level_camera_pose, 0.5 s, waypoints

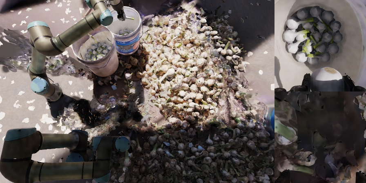R -74 1149 -47, 0 100 0, -52 0 85, 87. L -104 971 834, 20 97 12, -2 -12 99, 46. Camera 1352, 0 96 26, 100 0 0
R482787238500600500448500585087 L474743458520597512498488599046

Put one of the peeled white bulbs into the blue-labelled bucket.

L465789462483598505500494600006
